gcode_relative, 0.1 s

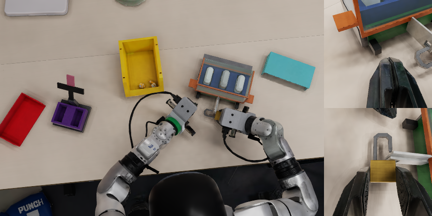R 277 -181 26, 49 55 -68, 86 -44 27, 28. L 325 -112 27, 52 -73 -44, -82 -58 -1, 0. Camera 92 33 930, 26 -5 -96, -18 -98 0

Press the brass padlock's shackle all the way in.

T1 G91 G1 X2.1 Y-1.0 Z-0.1 A0.0 B0.0 C0.0 S0.0
